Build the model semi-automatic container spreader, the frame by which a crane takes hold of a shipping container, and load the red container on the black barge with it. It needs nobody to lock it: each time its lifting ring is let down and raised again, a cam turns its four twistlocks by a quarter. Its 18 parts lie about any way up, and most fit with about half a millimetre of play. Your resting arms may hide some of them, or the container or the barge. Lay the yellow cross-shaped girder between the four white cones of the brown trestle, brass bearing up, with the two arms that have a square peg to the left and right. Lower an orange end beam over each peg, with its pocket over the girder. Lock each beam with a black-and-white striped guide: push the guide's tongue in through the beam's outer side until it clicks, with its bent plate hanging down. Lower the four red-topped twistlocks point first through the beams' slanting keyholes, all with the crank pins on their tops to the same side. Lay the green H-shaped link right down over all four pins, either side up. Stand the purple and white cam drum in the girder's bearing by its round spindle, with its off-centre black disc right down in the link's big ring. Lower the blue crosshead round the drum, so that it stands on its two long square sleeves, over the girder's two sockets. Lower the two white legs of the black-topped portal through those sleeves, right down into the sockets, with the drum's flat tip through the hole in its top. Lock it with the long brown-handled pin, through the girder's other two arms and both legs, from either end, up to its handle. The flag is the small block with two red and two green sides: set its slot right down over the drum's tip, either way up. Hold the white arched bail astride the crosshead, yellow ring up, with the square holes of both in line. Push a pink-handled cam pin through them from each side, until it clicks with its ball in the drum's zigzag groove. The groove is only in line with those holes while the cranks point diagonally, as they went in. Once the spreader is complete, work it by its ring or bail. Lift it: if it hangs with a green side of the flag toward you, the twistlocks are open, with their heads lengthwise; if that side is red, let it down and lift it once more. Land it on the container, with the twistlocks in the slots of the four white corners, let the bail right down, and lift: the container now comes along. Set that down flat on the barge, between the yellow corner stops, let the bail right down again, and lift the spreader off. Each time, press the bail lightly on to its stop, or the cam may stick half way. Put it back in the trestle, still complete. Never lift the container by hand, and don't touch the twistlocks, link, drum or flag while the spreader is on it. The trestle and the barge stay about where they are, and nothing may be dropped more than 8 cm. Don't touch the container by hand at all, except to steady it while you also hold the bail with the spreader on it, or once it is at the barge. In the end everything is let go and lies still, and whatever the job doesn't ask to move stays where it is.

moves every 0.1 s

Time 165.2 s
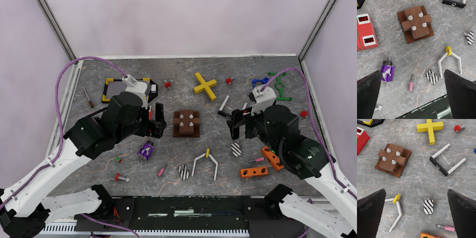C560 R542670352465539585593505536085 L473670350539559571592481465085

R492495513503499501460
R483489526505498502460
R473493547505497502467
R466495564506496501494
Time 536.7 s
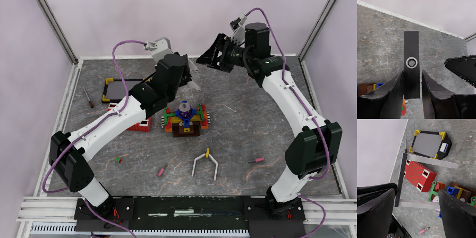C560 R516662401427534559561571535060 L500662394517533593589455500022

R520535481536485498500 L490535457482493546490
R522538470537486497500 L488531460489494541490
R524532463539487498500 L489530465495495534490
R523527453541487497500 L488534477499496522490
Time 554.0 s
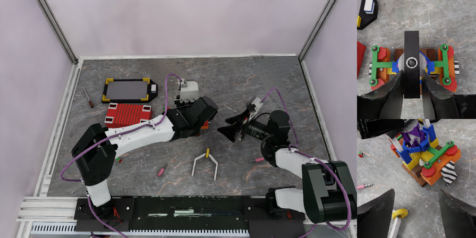C560 R533704365416512554554534577060 L500698380494546588600500507022

L499505503
L499504503
L499504503
L498503503
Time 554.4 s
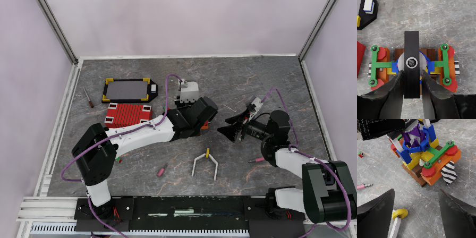C560 R533704365416512554554534577060 L500699380494546588600500507022

L498503503
L498503503
L498503502
L498503502
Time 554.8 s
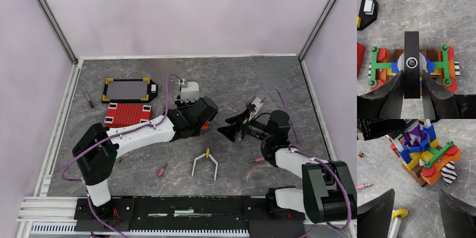C560 R533704365416512554554534577060 L500699381494546589600501507022

L498503501
L498503501
L498503500
L498503500
L498503500
L498502500
L498503500
L498503500
L498502500
L498502500
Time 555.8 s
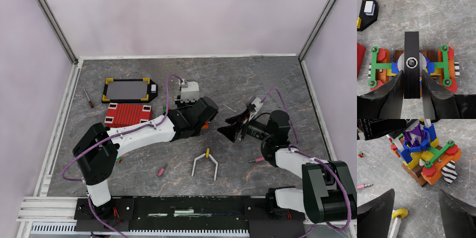C560 R533704365416512554554534577060 L500699381493545589600501507022

L500501500500500500532
L501500500500500500532
L501499500500500500528
L505492496501502498500
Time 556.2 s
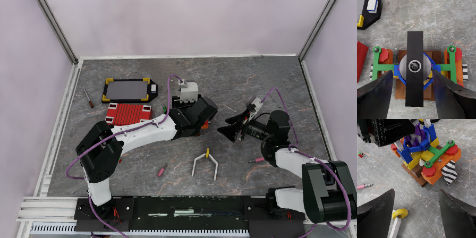C560 R533704365416512554554534577060 L499703383490546588599504510053

L509483488502504496500
L510479482503505495500
L509474469502509496500
L509468458502512496500
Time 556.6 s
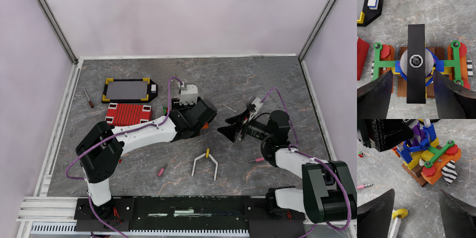C560 R533704365416512554554534577060 L498705380490547587599506508053

L513449461502514494500
L516435470501515492500
L513435508499509493479
L512440539496505495479
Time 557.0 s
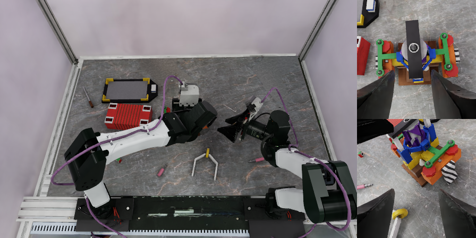C560 R533704365416512554554534577060 L499696374497547588600504501048

L499452562496501494484
L486472569496499496500
L471494556494500498500
L466497549495501497500
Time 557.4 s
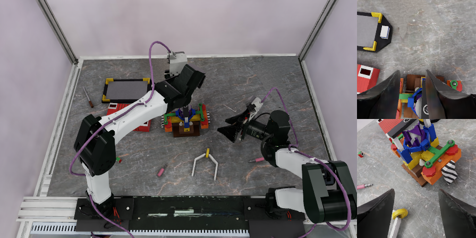C560 R533704365416512554554534577060 L489689401487551585599501514032

L461496541496502495500
L457494539498502494500
L455494537499502494500
L453498534499502495500
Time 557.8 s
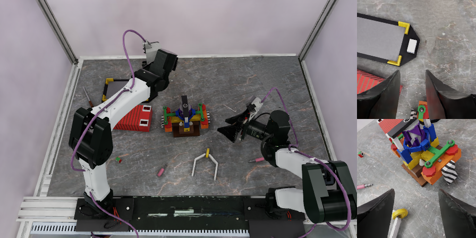C560 R533704365416512554554534577060 L467693415478556580597502525032

L450504529498502495500
L448507526497502496500
L446506522498502495500
L446504521499502495500
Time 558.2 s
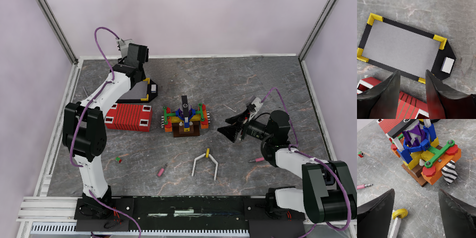C560 R533704365416512554554534577060 L445700422472561574594503534032

L445502517501503495500
L445501516502503495500
L445502511504503495500
L445503509505503495500
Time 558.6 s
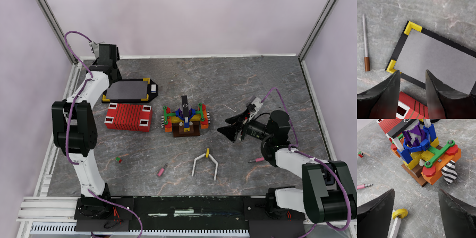C560 R533704365416512554554534577060 L416707424465566567590503544032

L454512495507503495500
L462518484508504496500
L476521473507505496500
L483509471510506497500
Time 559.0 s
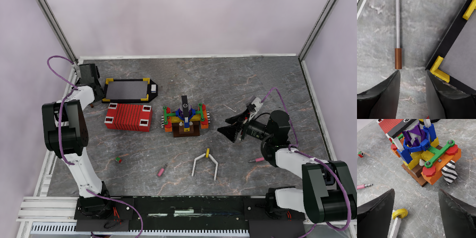C560 R533704365416512554554534577060 L397728410463574556586505551032

L492488481512506498500
L498481486512505498500
L506472503512507499500
L512470512512508499500
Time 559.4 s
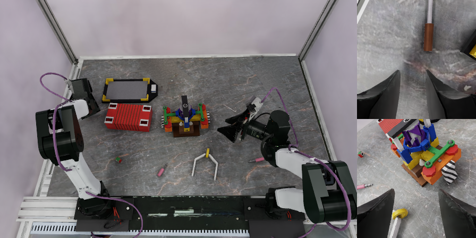C560 R533704365416512554554534577060 L392734400463575554585504553032

L514467519512509500500
L514465520512508500500
L514466519511508500500
L514467518511508499500
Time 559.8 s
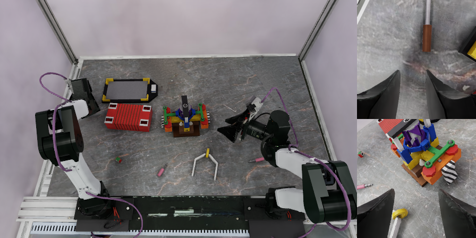C560 R533704365416512554554534577060 L392733401464574556585502552032

L513469517511507500500
L510475514508505500500
L508486509505504500500
L505497504
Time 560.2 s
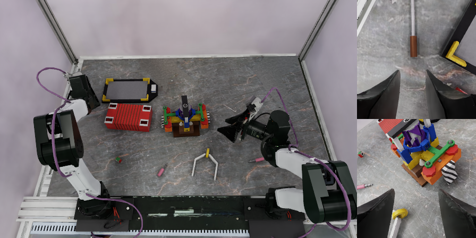C560 R533704365416512554554534577060 L395725404467569565588498547032

L501502501
L499502500
L498502500
L498502500
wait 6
L497506505499499500500
L494510509498499500500
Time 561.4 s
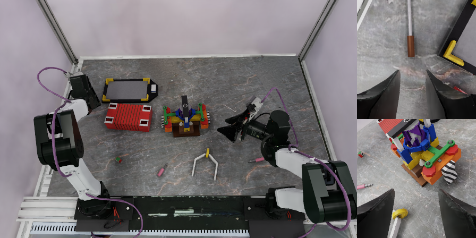C560 R533704365416512554554534577060 L395726405468569565589498546032

L491515513497499500500
L489517514497498500500
L488516512497498500500
L488514510498498500500
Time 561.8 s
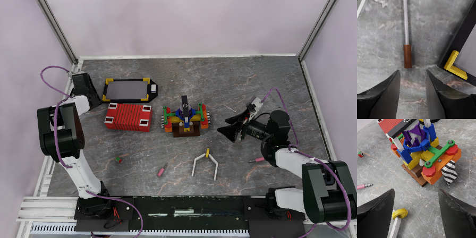C560 R533704365416512554554534577060 L394731409468571562589499547032

L488511508
L489508507499498500500
L490506506
L490506507
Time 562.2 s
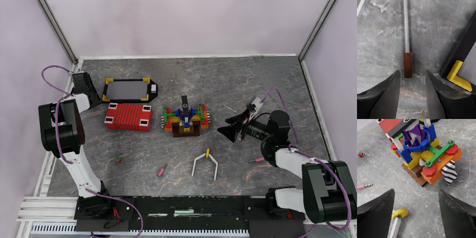C560 R533704365416512554554534577060 L393734412468572562588499547032

L490507505499498500500
L491506503
L492505503
L492505502
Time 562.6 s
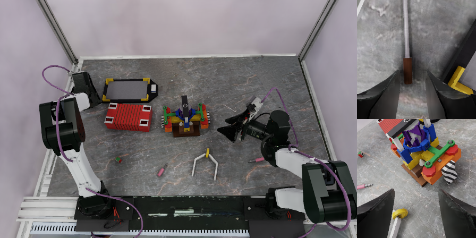C560 R533704365416512554554534577060 L392735413468572561588499547032

L492504502
L492504500
L493502499
L493501500
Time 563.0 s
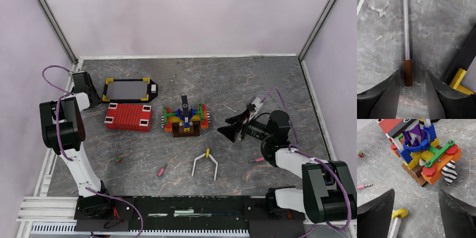C560 R533704365416512554554534577060 L392736413468572561588499548032

L494501500
L494501500
L494501500
L496501499
hold
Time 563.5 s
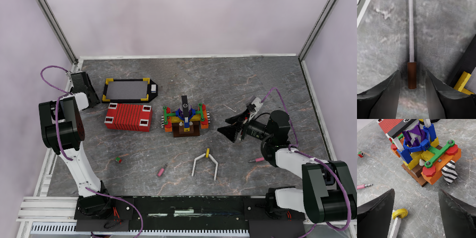C560 R533704365416512554554534577060 L390736413467572560587499549032

hold
hold
L501500500499500500468
L501500500499500500468
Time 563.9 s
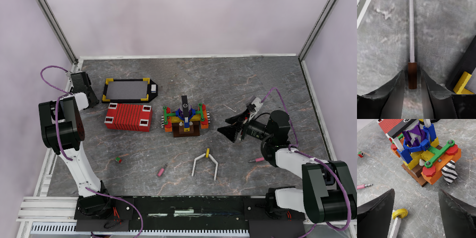C560 R533704365416512554554534577060 L390736414467572561587499549016

L501500500499500500480
L501502498499500500489
L501502498498500500489
L501502498498500500489
L501502498
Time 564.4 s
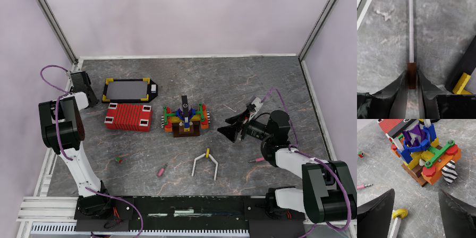C560 R533704365416512554554534577060 L390736414467572560587499549011

L501501498
hold
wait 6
L504497492496500499490
L507493486493500498490
